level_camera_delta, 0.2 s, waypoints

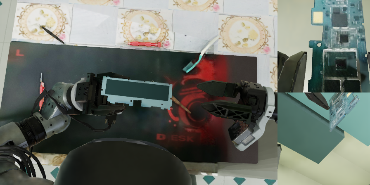R 117 476 76, -99 2 17, -11 -83 -55, 73. L -28 476 80, 77 -63 -5, 9 4 99, 45. Camera 750, 0 99 17, 100 0 0

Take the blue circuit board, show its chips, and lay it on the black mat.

R491500500500499501499 L500501501468502502494
